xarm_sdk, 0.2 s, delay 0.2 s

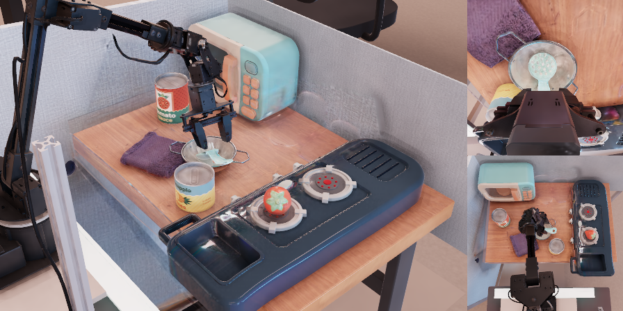R 332 -20 65, -5 -33 -94, 98 -18 1, 36. Camera -195 -722 648, 52 63 -58, 77 -63 0
arm.set_servo_cartesian([331.7, -20.4, 64.6, 179.1, 19.5, 79.3])
arm.set_gripper_position(593)

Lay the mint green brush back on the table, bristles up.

arm.set_servo_cartesian([331.1, -18.4, 56.2, 179.4, 21.0, 80.4])
arm.set_gripper_position(587)
